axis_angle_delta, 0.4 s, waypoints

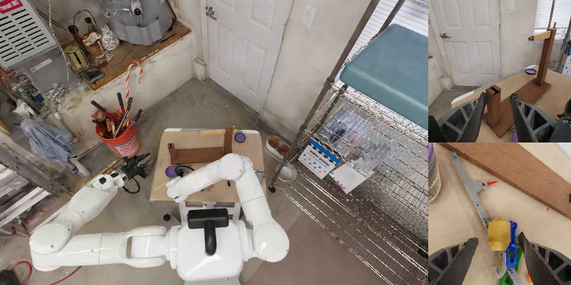R 389 78 46, 53 -23 -82, 30 -85 43, 47. L 422 285 240, 71 -63 -30, -66 -75 0, 31. Camera -99 3 1283, 50 -3 -86, -3 -100 2

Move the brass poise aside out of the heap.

right position: 0.6 -0.3 -0.8; rotation: 0.28 0.15 -0.95 0.1; gripper: 4.8
left position: 0.0 0.0 0.0; gripper: 3.2
